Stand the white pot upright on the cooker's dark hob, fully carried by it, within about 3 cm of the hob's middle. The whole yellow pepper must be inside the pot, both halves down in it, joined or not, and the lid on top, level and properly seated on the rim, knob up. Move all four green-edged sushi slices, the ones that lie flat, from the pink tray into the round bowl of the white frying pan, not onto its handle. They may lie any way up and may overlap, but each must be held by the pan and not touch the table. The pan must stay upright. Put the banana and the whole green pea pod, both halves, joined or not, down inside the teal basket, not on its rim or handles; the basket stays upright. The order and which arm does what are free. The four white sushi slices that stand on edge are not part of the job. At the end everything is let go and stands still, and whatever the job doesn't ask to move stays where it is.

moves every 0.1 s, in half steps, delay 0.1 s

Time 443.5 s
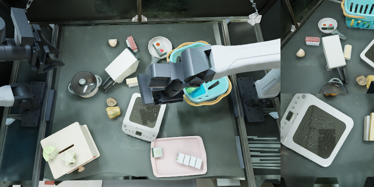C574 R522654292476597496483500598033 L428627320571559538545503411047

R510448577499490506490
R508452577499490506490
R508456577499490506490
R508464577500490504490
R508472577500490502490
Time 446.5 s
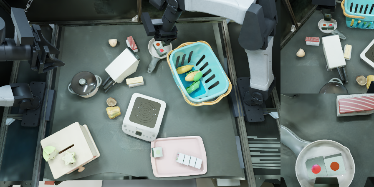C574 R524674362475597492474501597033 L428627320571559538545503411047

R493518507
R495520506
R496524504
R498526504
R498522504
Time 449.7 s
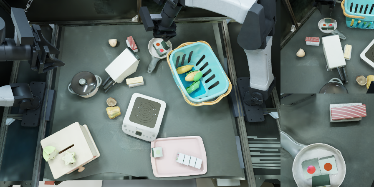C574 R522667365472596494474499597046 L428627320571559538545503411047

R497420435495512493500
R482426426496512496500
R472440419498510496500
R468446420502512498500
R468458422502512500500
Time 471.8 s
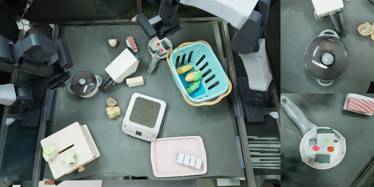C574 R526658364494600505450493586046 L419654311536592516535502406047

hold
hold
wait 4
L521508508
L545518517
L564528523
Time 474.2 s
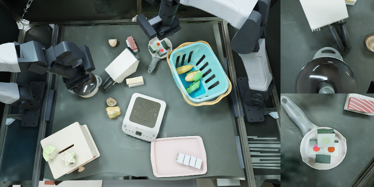C574 R526658364494600504450493586046 L431669315534593515533503406047

L516504506
L516500506
L514500505
L512500505
L512500505
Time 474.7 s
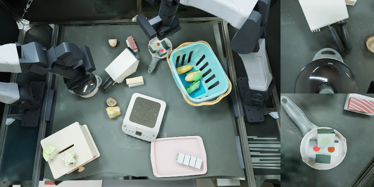C574 R526658364494600504450493586046 L432670315535593515533503406047

L510500505
L506500505
L504498502
hold
hold
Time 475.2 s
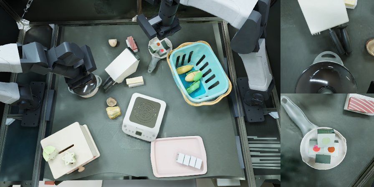C574 R526658364494600504450493586046 L433670316536592516534503406047

hold
L500500500500500500492
L500500500500500500492
L500500500500500500483
L500500500500500500483
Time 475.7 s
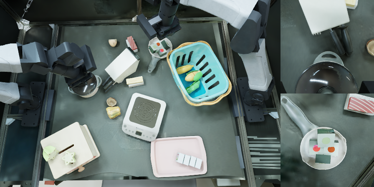C574 R526658364494600504450493586046 L433670316536592516534503406034

L500500500500500500483
L500500500500500500485
L500500500500502500492
L500500498498502500486
L500500498498502500492
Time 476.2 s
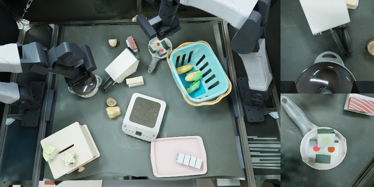C574 R526658364494600504450493586046 L433670316536592516534503406022

L500486498498502500492
L500474500500500500492
L500450498
L502426498500502500490
L517416490500508498490
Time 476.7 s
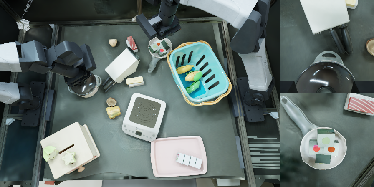C574 R526658364494600504450493586046 L433667316535592516534503406022

L526418479500512500490
L540436466498514502490
L550456461497512506490
L556472460497508506490
L562476462500506504490
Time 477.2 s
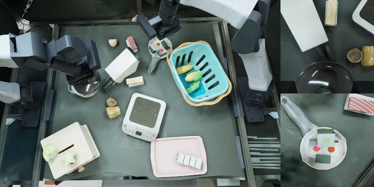C574 R526658364494600504450493586046 L443654311538592512525503403022

L564476462500506502490
L568474461500508500490
L569478457500508500490
L565482452502510500490
L562488448502510500490
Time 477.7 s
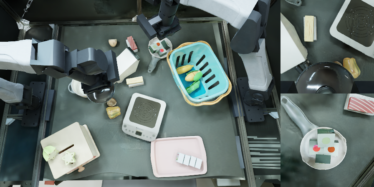C574 R526658364494600504450493586046 L458652302538592508516502401022

L558492444502510500490
L552496441500510500490
L551498439500510498490
L545502434500510498490
L545504430500510496490
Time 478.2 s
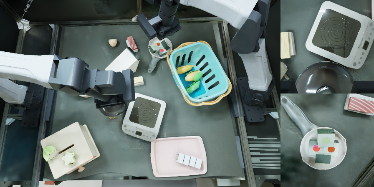C574 R526658364494600504450493586046 L470653288538592504505502400022

L542508428500510496490
L542510426501510494490
L538512425501510494490
L536514423501508492490
L530516423499508492490
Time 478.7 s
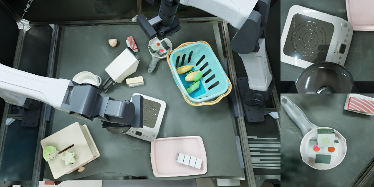C574 R526658364494600504450493586046 L475658272537593500495503400022

L526518422499508492490
L524522422499508494490
L524524422499506494490
L522526422499506494490
L520530424499508494490
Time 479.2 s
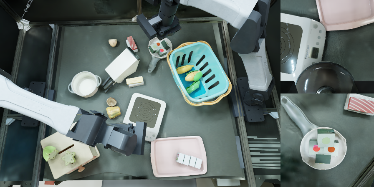C574 R526658364494600504450493586046 L477665256536593497486503401022

L521538436499510492490
L521540450499510492490
L522536466499508492490
L518536482499504494490
L511538493
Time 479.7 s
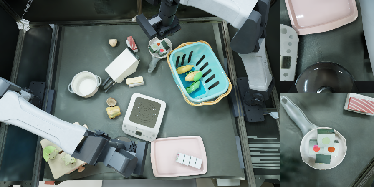C574 R526658364494600504450493586046 L478673245537593494479502402022

L506540499
L504536498
L504530498
L504526498
L504524498
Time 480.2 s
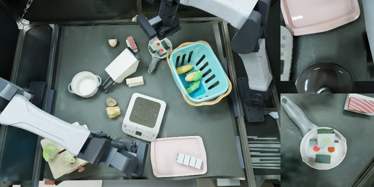C574 R526658364494600504450493586046 L479679244538592493479502402022

L504526498
L502526500
L502520500
L500514502
L502510500
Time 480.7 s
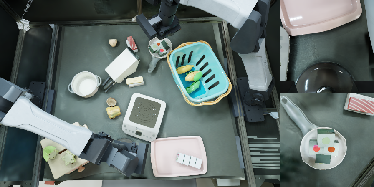C574 R526658364494600504450493586046 L479682244539592493479502402022

L500510502
L500510502
L498510502
L498508502
L498506502
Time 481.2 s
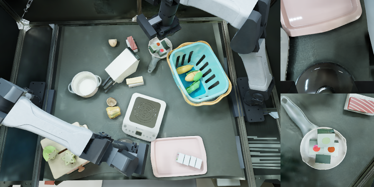C574 R526658364494600504450493586046 L480682244539592493478502402022

L500504502
hold
hold
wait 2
L500498500500502500528
L500498500500502500528
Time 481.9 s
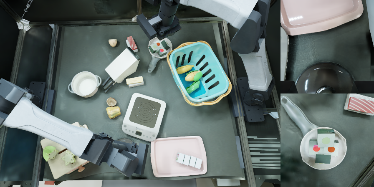C574 R526658364494600504450493586046 L479683244539592494478502402025

L500500500500500500521
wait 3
L500486500
L500474500
L500454502500504500500
L500434502500508500500
L499424510502524500500
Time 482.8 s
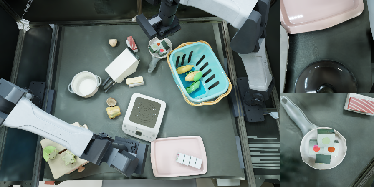C574 R526658364494600504450493586046 L479682245537593495477503403050

L496422516500538500500
L488424537500550500505
L483424552500556500505
L483430571500554500506
L474444580500552500500
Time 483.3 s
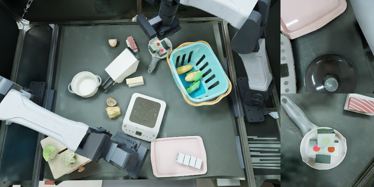C574 R526658364494600504450493586046 L479673248534593488455505411055

L466460579502556504505
L462470575504558504500
L464470575502562504505
L462470577502564504500
L464468581500560502506
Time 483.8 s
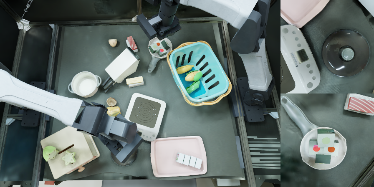C574 R526658364494600504450493586046 L476669263527594480429505429061

L463470583500556502500
L463472583500550502505
L465474583500546502500
L472476555498534500500
L473478547498530500500
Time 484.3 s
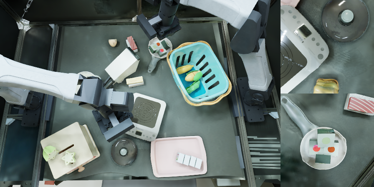C574 R526658364494600504450493586046 L472668280518595475413504451068

L474478542498528500500
L474478542498526500500
L478478534498520500500
L479478532498518498505
L481480524498518498505
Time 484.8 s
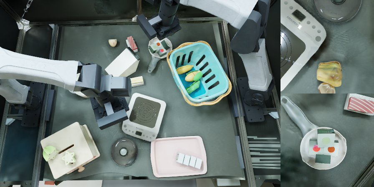C574 R526658364494600504450493586046 L470667288513596474407503464069

L482480520496516498500
L484478520496512498500
L484478518496510498500
L484478516498510500500
L484478516498510500500
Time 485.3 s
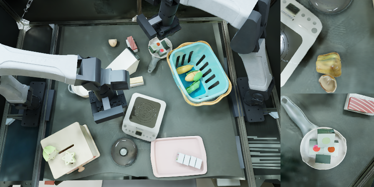C574 R526658364494600504450493586046 L469667292511596473404503472072

L484480514496508498500
L489478511496506498500
L491478505
L492478499
L494478497
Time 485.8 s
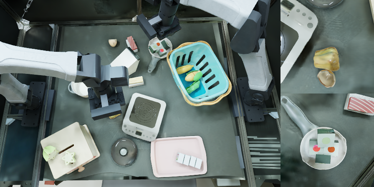C574 R526658364494600504450493586046 L467667294508596473403502476072

L494478497
L496480500
L498486502
L500494502
hold
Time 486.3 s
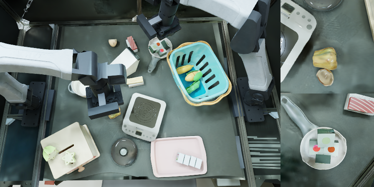C574 R526658364494600504450493586046 L466665294510595471403503477072

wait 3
L511506475500496498500
L519512450500492498500
L525526434500486498500
L530540427500482498500
L523558450500482500500
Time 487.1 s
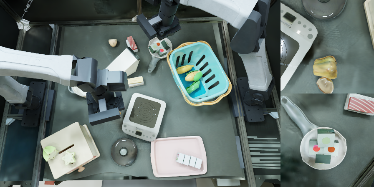C574 R526658364494600504450493586046 L468665287512595470403504475072

L515574475502484504500
L505576494503488506500
L504570500504490504500
L504562498504494502500
L504556498504496500500
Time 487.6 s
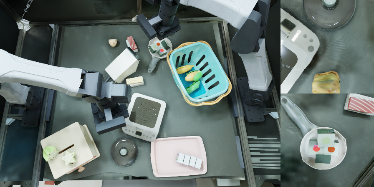C574 R526658364494600504450493586046 L470674283513595470405504470072

L502548498
L500546500
L500544498
L498544498504496504500
L496540500504496504500
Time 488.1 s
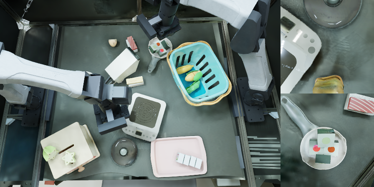C574 R526658364494600504450493586046 L471678283515594471405505470072

L494540499504496504500
L494542499504498504500
L494542499503498506500
L492538499503498506500
L492532499503498506500
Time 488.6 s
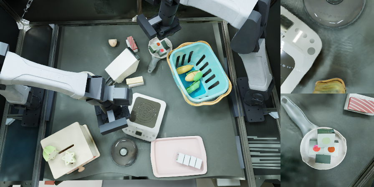C574 R526658364494600504450493586046 L472681283515594471405505469072

L492528499504498504500
L492526499504498504500
L490526499503498506500
L490526499503498506500
L490522499503498506500
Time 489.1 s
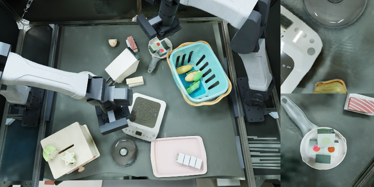C574 R526658364494600504450493586046 L472683283515595471405505469072

L492516499
L498506500
hold
hold
hold
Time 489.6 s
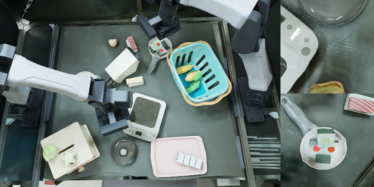C574 R526658364494600504450493586046 L471685283513595472405503469072

hold
L500498500500500500493
L500498500500500500493
L502498500500500500487
L500500500500500500487
L500500500500500500487
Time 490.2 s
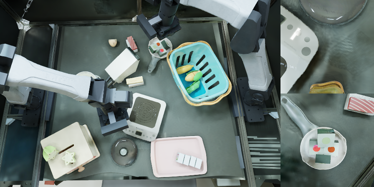C574 R526658364494600504450493586046 L471685283513595472405503468058

L502498500500500500487
L500498500500500500487
L500498498500500500487
L500500498500500500487
L500498498500500500493
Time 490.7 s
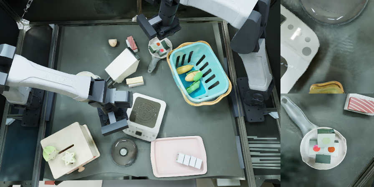C574 R526658364494600504450493586046 L471685283513595473405504468052

L500488496500500500493
L501476492500500500493
L499454492
L503432494
L500414502498494498490
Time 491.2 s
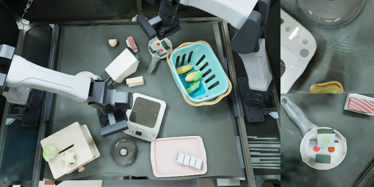C574 R526658364494600504450493586046 L470684282511596473405502469052

L493402507498492498490
L475404524498486498490
L458414540500482498490
L440432554500482500490
L433448563500482500490
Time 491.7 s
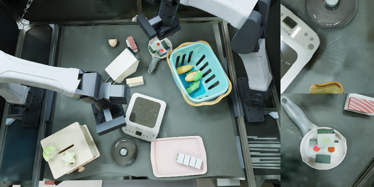C574 R526658364494600504450493586046 L468669284514595473407503464052

L425466567500484502490
L421474562500486504490
L425476561500488502490
L428474557500488498490
L430476557500490498490
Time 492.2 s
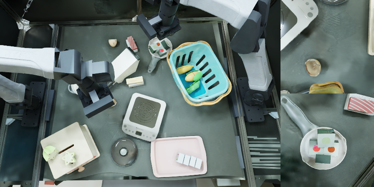C574 R526658364494600504450493586046 L456663297516596475413502451052

L430480557500490496490
L432488559500488496490
L432496559500488496490
L443518546498486496490
L454538535498486496490
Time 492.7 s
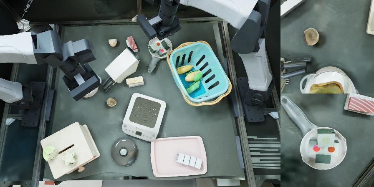C574 R526658364494600504450493586046 L443661310520596479420503440052

L474554517498494496490
L493556509499498494490
L511548507501502490490
L517544508501502488490
L517532508501502490490
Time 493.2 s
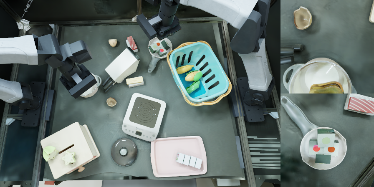C574 R526658364494600504450493586046 L436671313518596478423500436052

L513528507501502490490
L514524505501502490490
L510526505501502492490
L506524503501502494490
L508522503499502494490
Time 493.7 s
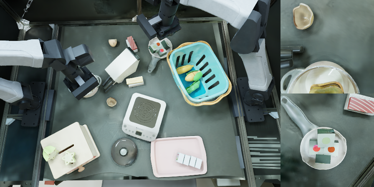C574 R526658364494600504450493586046 L437677313520596479423502436052

L506520503499502494490
L506520503
L504518502
L504512502
L504506502
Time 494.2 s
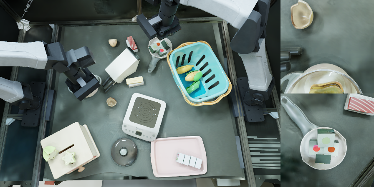C574 R526658364494600504450493586046 L438680313520596479423502436052

L502504502
L502504502
hold
hold
hold
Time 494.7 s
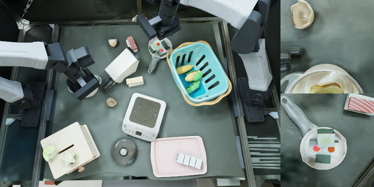C574 R526658364494600504450493586046 L438681313522595479423503436052

hold
hold
hold
L498498500502500500514
L498498500502500500513
